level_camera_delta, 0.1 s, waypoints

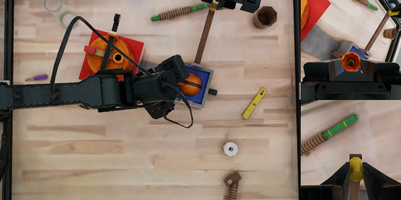R 165 761 281, -4 99 -12, 96 0 -28, 15. L 37 751 94, 53 79 30, 73 -61 32, 38. Camera 865, -1 100 4, 100 1 0

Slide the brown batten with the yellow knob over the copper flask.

R497501492497500501485 L500500500500500499462
